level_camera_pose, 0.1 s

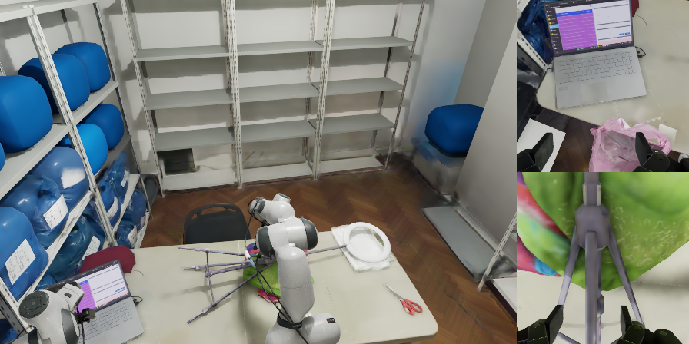R -28 1252 1219, -39 89 -21, 28 -10 -96, 66. L -647 1016 665, -19 89 42, 92 1 40, 89. Camera 1411, -1 52 85, 100 2 0
R493813555461589479528490404066 L338754416481589542592501540089

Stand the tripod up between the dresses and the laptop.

R489821553461590479528490404067
